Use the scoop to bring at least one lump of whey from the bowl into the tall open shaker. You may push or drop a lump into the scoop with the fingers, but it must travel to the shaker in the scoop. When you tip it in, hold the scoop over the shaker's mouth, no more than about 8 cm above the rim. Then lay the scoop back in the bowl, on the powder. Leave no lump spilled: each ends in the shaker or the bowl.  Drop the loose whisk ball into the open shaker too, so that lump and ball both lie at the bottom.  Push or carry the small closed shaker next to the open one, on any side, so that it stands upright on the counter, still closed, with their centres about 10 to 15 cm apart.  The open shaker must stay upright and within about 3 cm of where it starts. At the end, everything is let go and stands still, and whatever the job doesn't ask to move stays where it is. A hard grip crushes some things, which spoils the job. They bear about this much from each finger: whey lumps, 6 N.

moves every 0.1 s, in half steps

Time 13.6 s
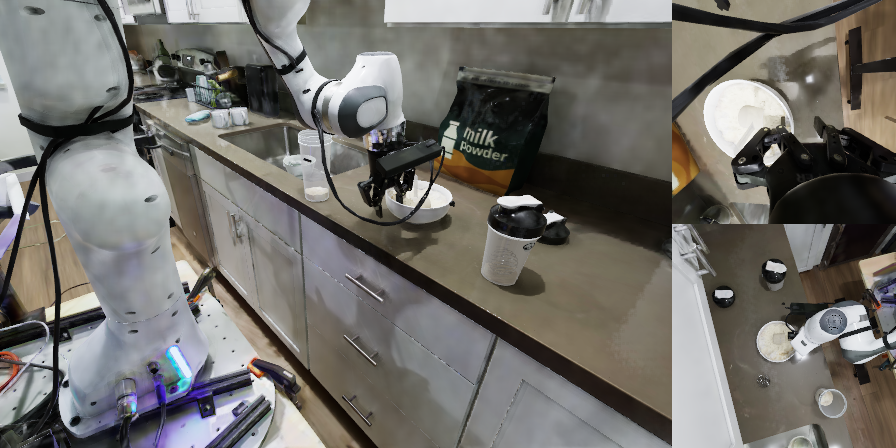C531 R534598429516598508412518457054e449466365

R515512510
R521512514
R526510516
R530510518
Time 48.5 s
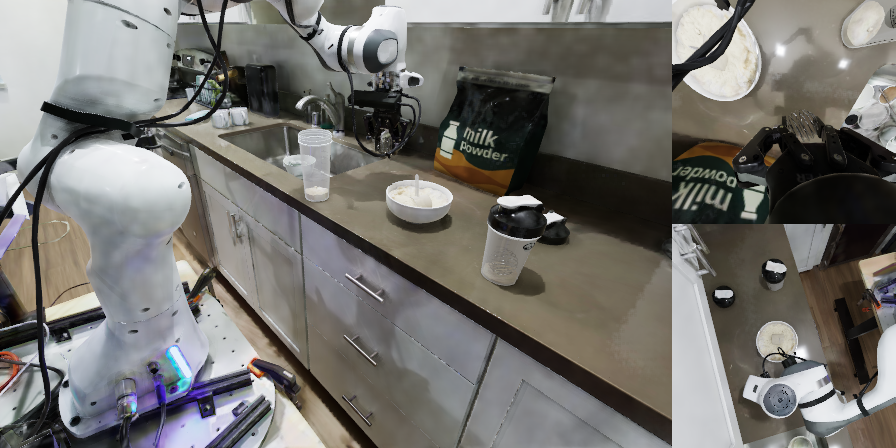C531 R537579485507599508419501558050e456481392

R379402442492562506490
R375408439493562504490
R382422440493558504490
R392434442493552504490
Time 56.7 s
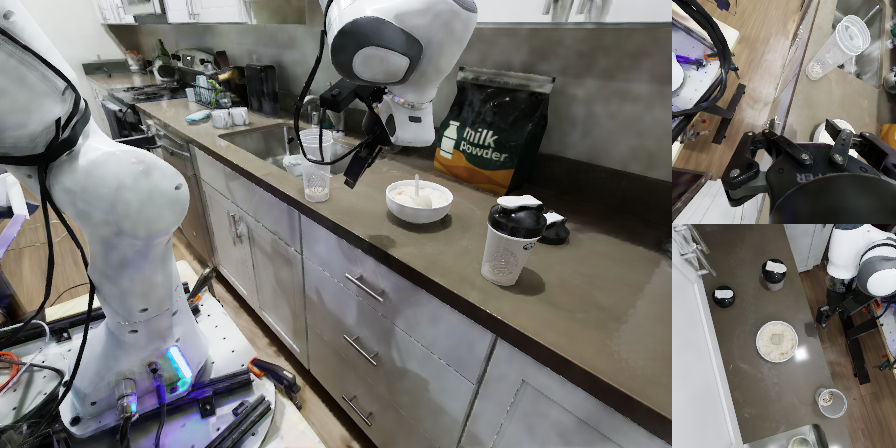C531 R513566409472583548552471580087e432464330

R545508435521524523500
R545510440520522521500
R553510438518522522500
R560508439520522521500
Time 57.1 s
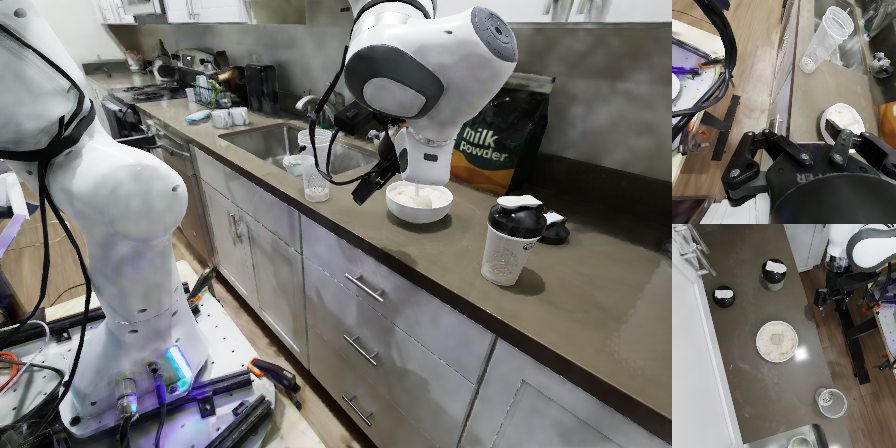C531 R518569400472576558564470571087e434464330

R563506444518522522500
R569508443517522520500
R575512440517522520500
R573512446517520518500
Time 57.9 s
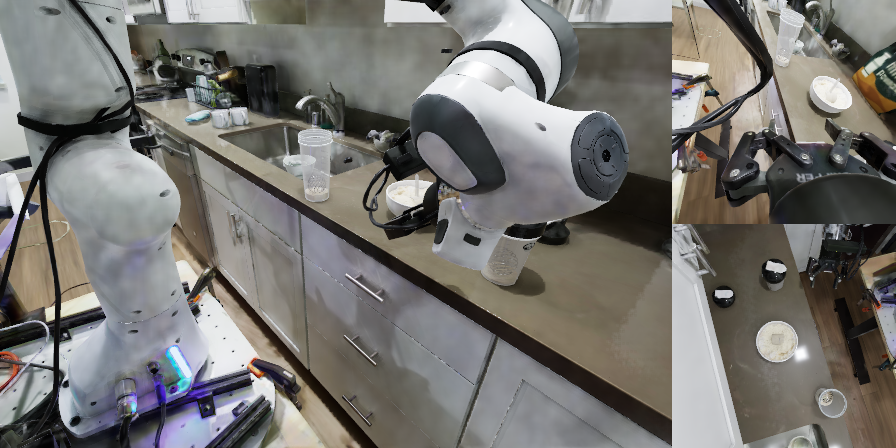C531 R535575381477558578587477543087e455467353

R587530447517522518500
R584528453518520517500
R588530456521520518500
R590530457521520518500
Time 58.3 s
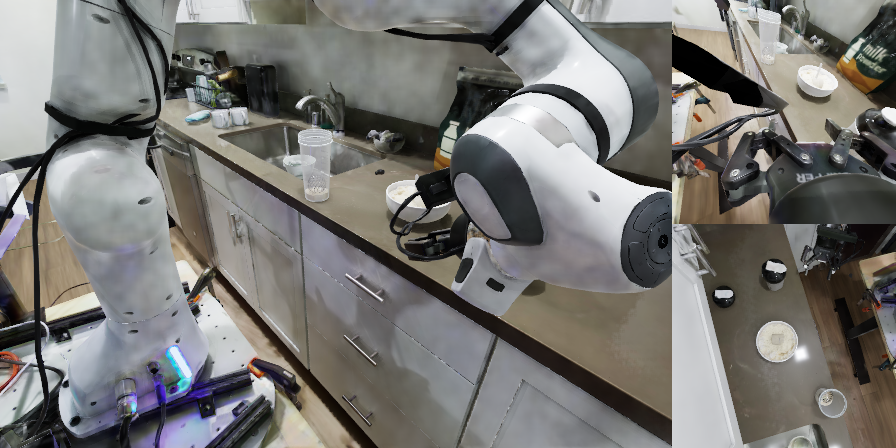C531 R545579372484551584594483529087e470475360

R588526460521520518500
R591526463522522520500
R596524467523524522500
R594520473525522521500
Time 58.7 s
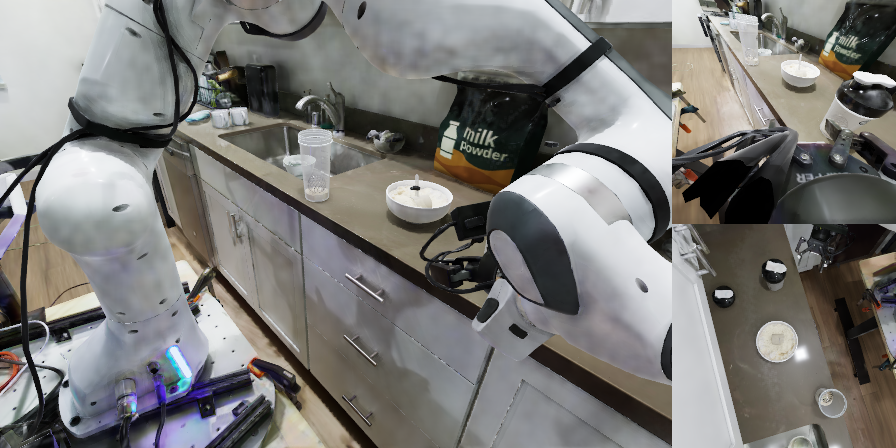C531 R556585366491544589598489515087e483485359

R598522480525522521500
R601522485525522521500
R601522490524520519500
R579512495519514515500
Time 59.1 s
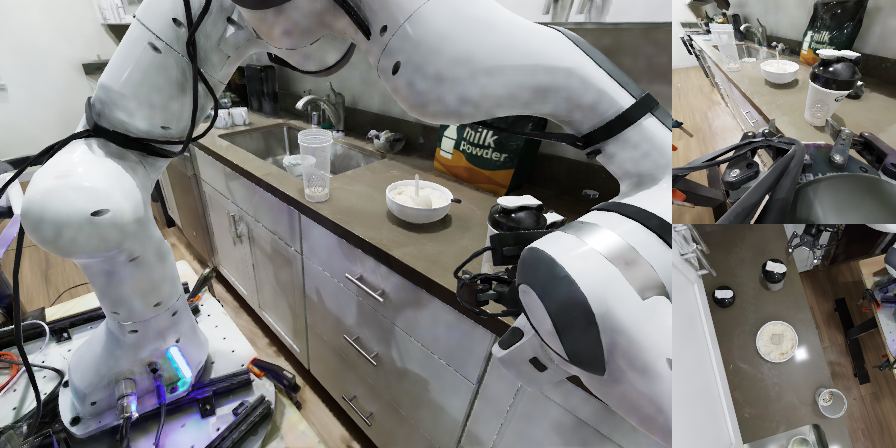C531 R568590362499537593600497502087e491494356

R569506506516506509500
R562500515514502506500
R560494520514500504500
R555494518513498502500
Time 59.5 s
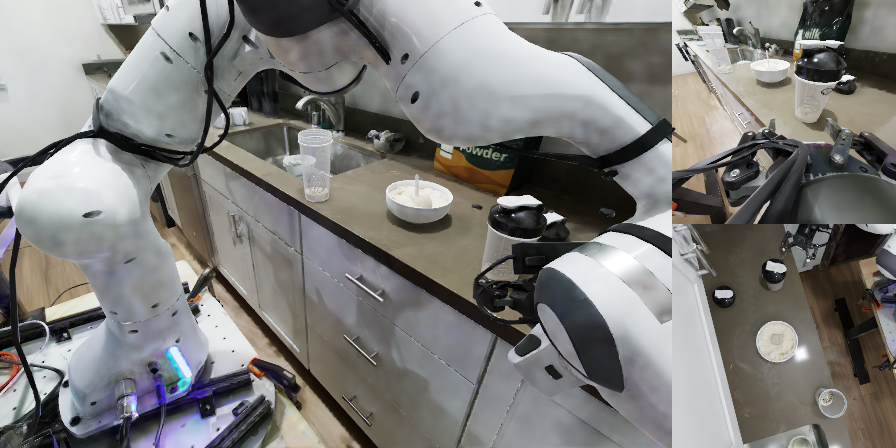C531 R575593364500536593600499500087e495499355

R549494515512500501500
R542492512512500501500
R539492509512500501500
R539490509512500501500
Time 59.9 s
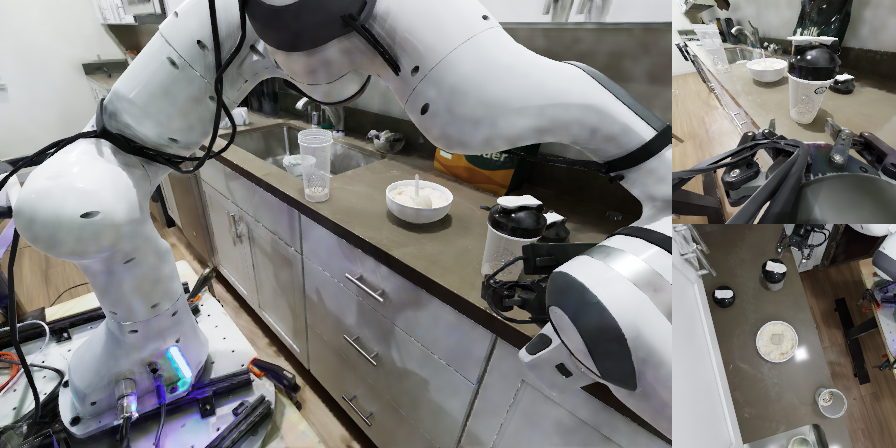C531 R578594365499536593600500501087e497502354

R539490509512500501500
R539490509512502501500
R531488508512502501500
R526488507510502502500
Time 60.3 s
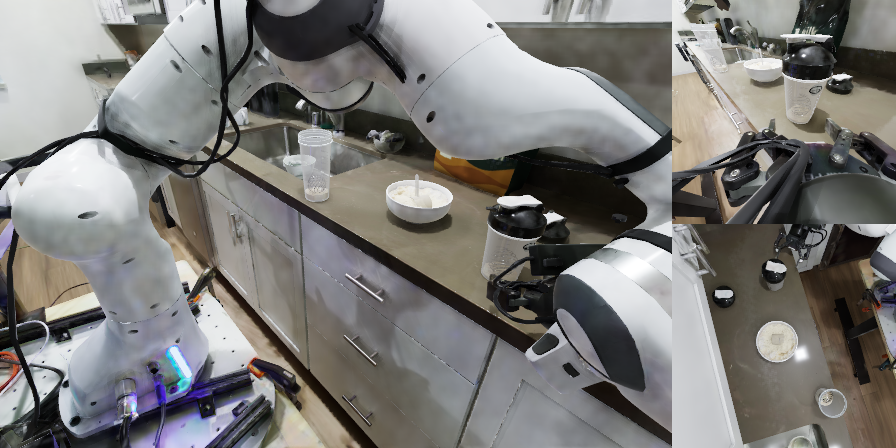C531 R581595366499535594600500501087e498504354

R522486504510502502500
R522484502512502501500
R520484503512502501500
R520484503512502501500
R520484503512502501500
R521484505512502501500
R519484506512502501500
R519484506512502501500
R518484504512502501500
R520484503511502499500
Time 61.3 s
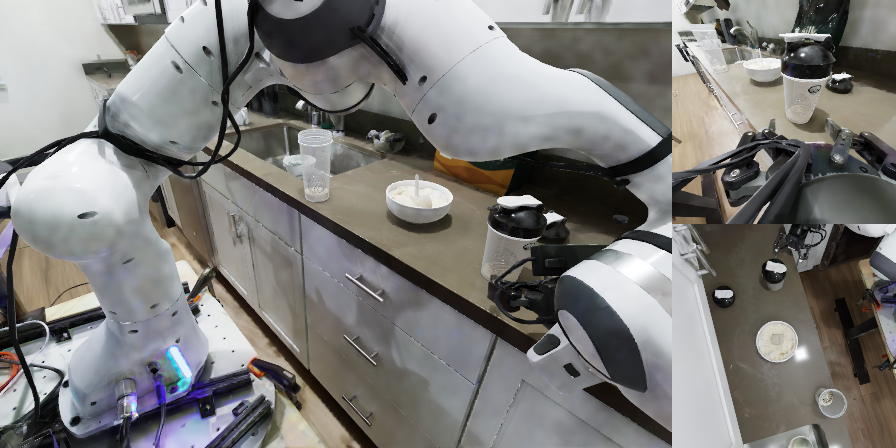C531 R581595366499535594600500501087e498504354

R520484503511502499500
R515486503509500500500
R513488502507500501500
R511488503507500501500
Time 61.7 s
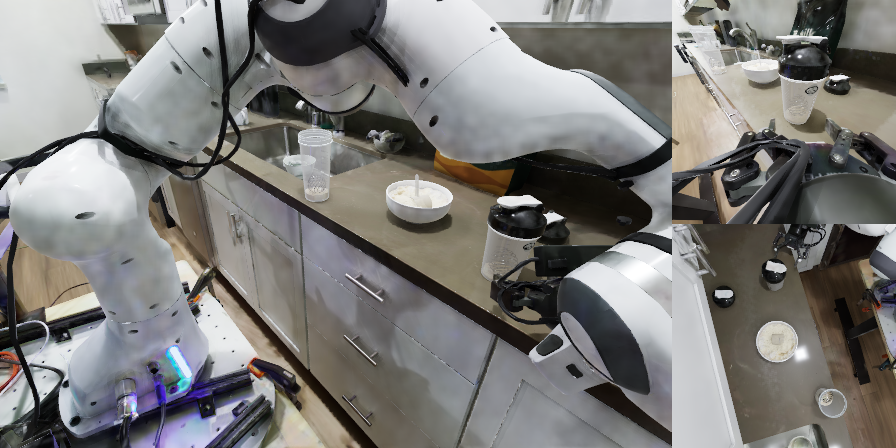C531 R582595366500534594600500500087e499504353

R509488504507500501500
R509488504507500501500
R509488504507500501500
R509488504507500501500
R509488504507500501500
R509488504507500501500
R508490503507500501500
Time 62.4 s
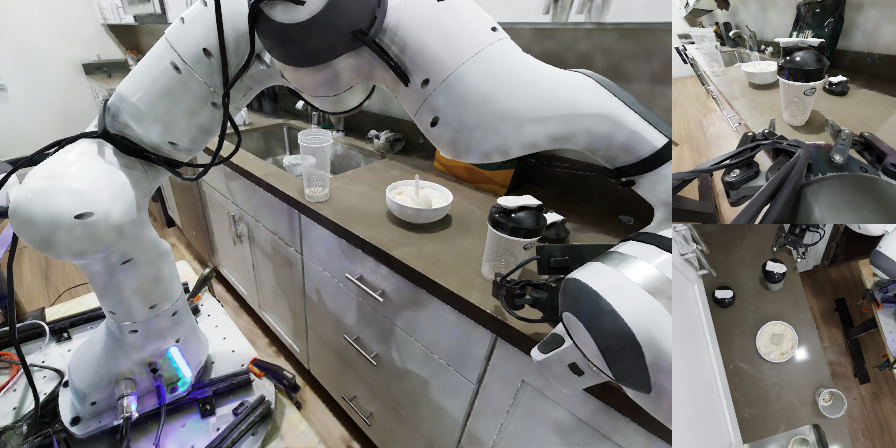C531 R583594366500533594600500500087e499505353

R504494500505500502500
hold
hold
hold
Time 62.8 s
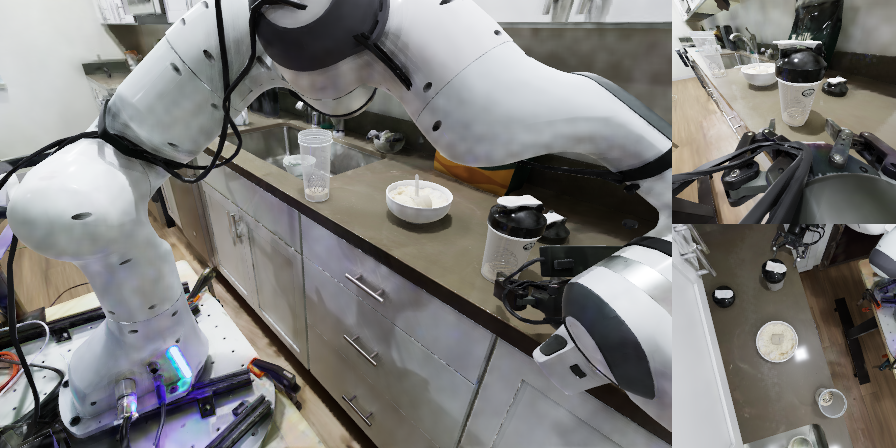C531 R583594366500532595600500500087e499505352

hold
hold
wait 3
R501504524
R503510548
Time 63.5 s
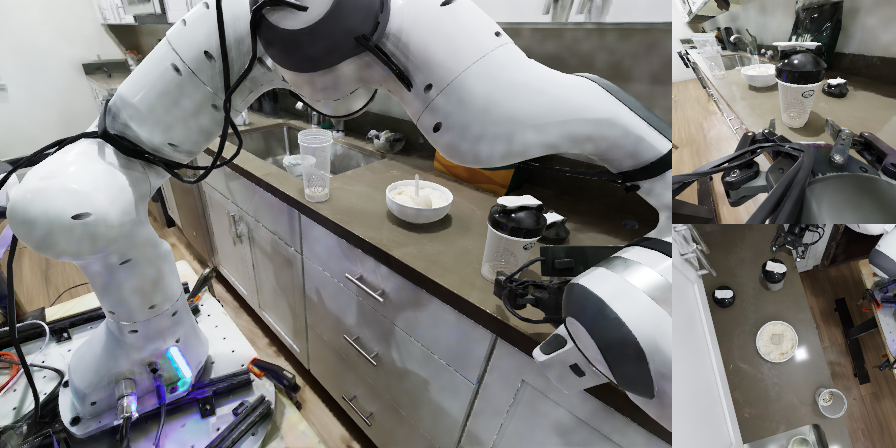C531 R584593367500531595600501500087e499505352

R501512570
R500514577
R501516563
R499514553495504498500
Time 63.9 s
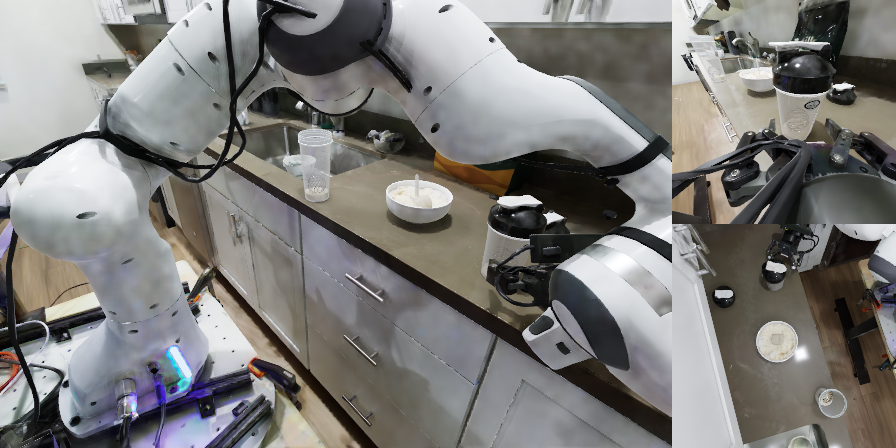C531 R584594377497529596600501503087e499506355

R497510542495506498500
R496508536495506498500
R496506531495506498500
R496504527495506498500
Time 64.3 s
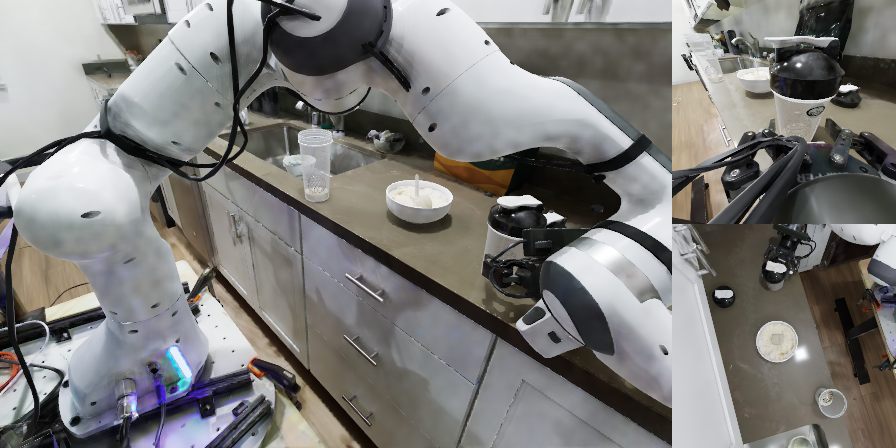C531 R584595382497529596600500503087e499506357

R495502525495506498500
R494500523493508499500
R494500523493508499500
R493498526495508498500
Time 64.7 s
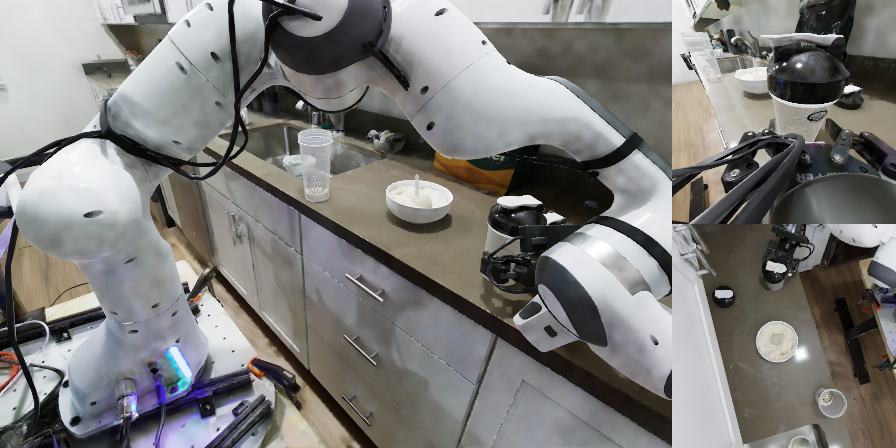C531 R585595385497529596600500503087e499506359

R494498523495506498500
R493498517495506498500
R494500510495508498500
R494500506496508500500
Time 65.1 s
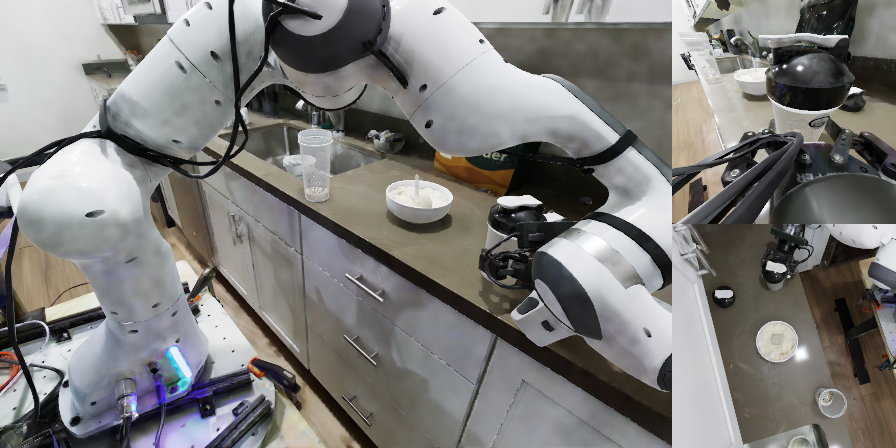C531 R585595387497529596600500503087e498505359

R494500506496508500500
R494500506495506498500
R494498506495506498500
R494498506495506498500
R494498506495506498500
R494498506495506498500
R494498506495506498500
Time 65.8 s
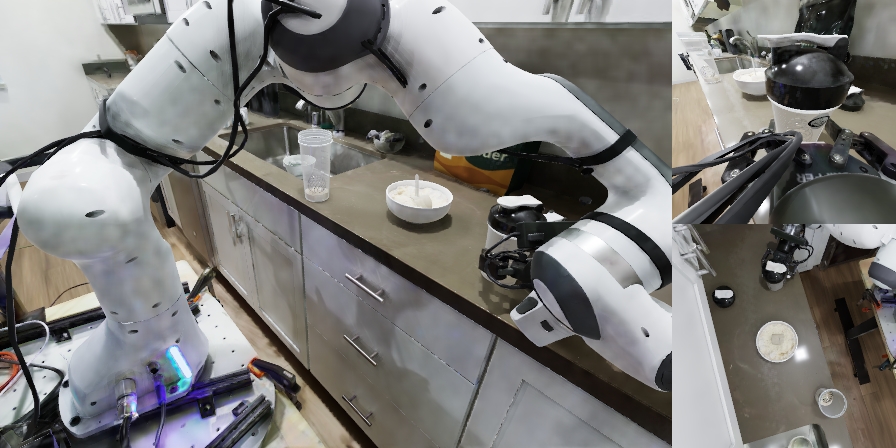C531 R585595387498529596600500502087e498505359

R491498505495506498500
R490500503
R491502500
R492504497
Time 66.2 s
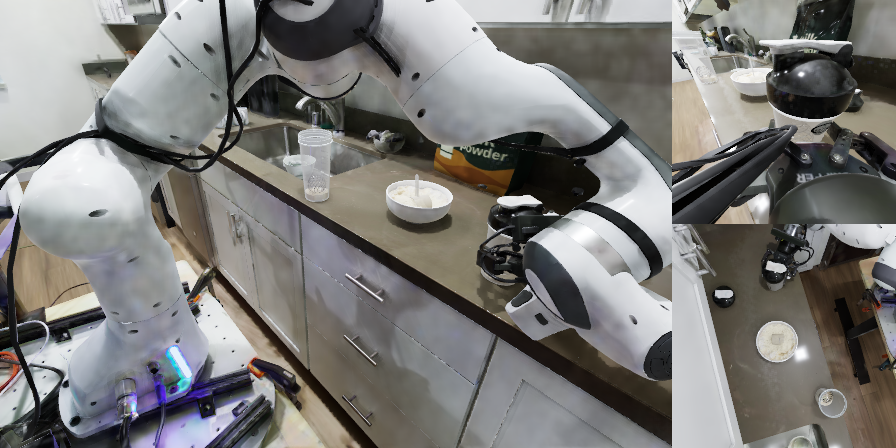C531 R584594388500530595600500500087e496502360

R494506497
R495508496
R496506497
R496506497
R496506497
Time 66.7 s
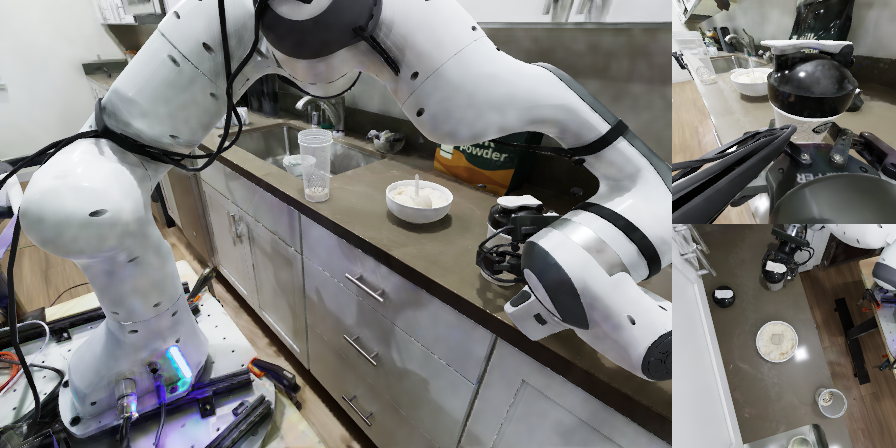C531 R584594388500530595600500500087e496502360

R496506497498498501460
R496506497498498501460
R496506497498498501460
R496506497498498501460
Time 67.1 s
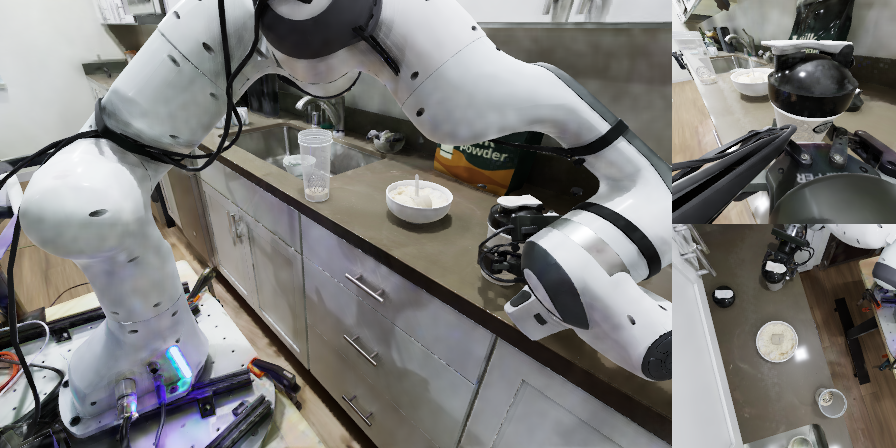C531 R584594388500530595600500500078e496502360

R496506497498498501460
R496506497498498501460
R496506497
R496506497
R496506497
R496506497
R467484497
R439460496
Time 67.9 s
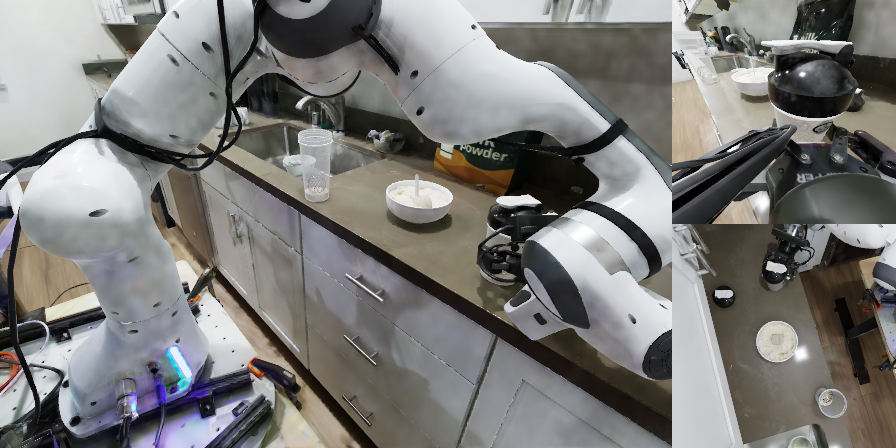C531 R583594388499531595600501501078e495501360

R413458503
R402454511
R397456518503504494490
R419462518503504492490
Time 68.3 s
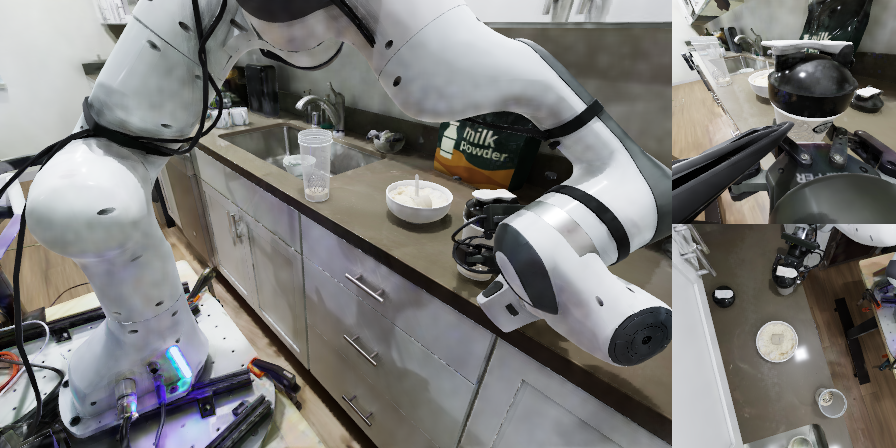C531 R572592388497533594600504502078e490493361

R420464524504504491490
R419466531504504491490
R413466537503504492490
R430468530503504494490
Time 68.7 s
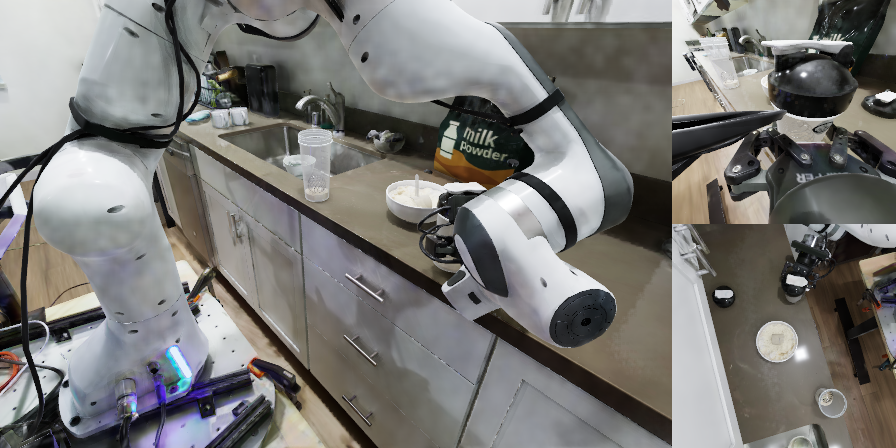C531 R559590393497533594600503502078e482485362

R431468536503504494490
R431468541504504491490
R423468547504504491490
R439470539504504491490
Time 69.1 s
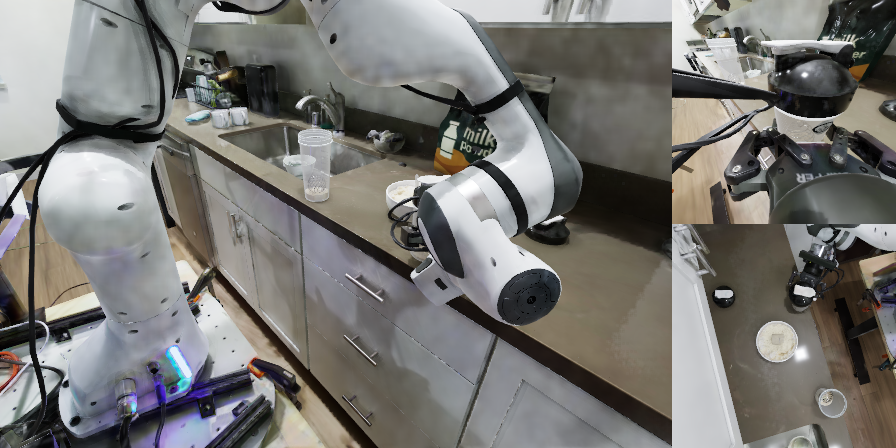C531 R548589399497533594600503502078e474478362

R440468545505504493490
R443468550505506493490
R439470560505506493490
R452472550505506493490
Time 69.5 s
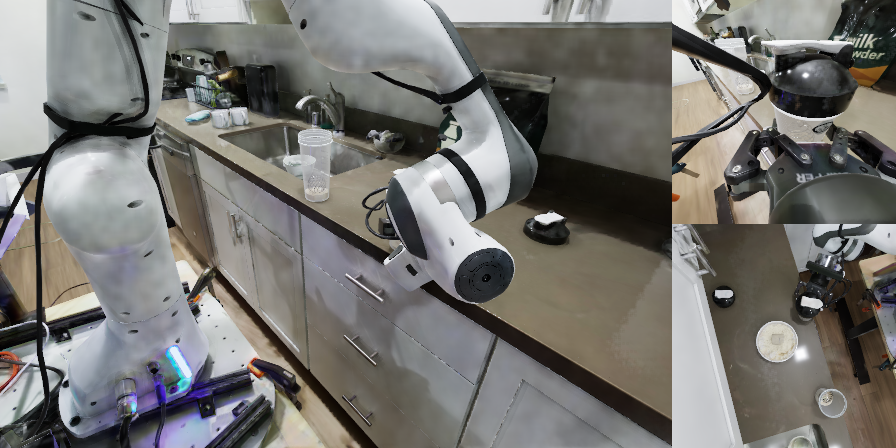C531 R538589406495534594600504504078e467474361

R456470557507508492490
R458472561507508492490
R453472570507508492490
R465474557507508492490
